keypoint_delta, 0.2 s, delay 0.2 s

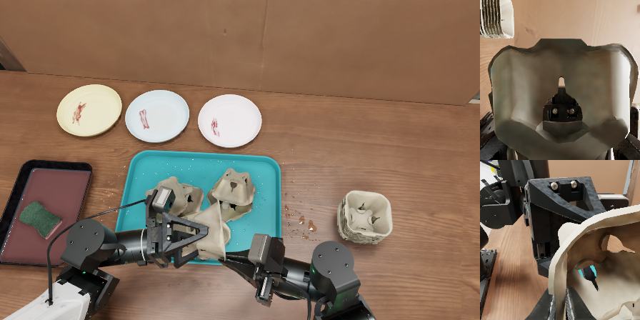R -11 604 131, -95 16 28, 29 2 96, 8. L -52 605 168, 99 -4 11, -5 -100 2, 69. Camera 847, 2 88 47, 100 -2 0

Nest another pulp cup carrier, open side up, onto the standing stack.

R508498499505505515501504499 L483500505501494521492530521
